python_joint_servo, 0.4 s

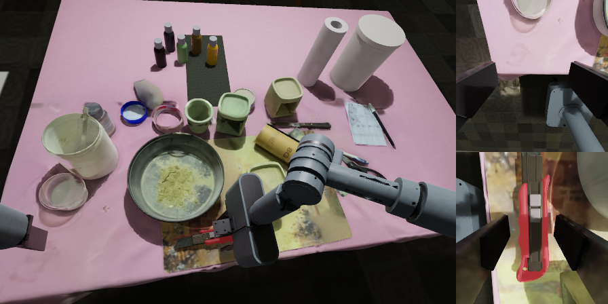R joints 14 101 5 -45 69 65 -38, 464 67 27, -1 23 -97, 100 5 0, 56. L joints -156 -88 103 -113 -6 131 -17, 459 421 194, 1 3 -100, 2 -100 -3, 87. Camera 381 139 615, 44 -15 -88, -12 -99 11
right.servo_j([0.249, 1.756, 0.083, -0.778, 1.199, 1.133, -0.667])
right.gripper.move(0.056)
left.servo_j([-2.722, -1.532, 1.793, -1.966, -0.108, 2.289, -0.288])
left.gripper.move(0.087)

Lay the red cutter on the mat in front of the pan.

right.servo_j([0.282, 1.721, 0.082, -0.859, 1.212, 1.170, -0.622])
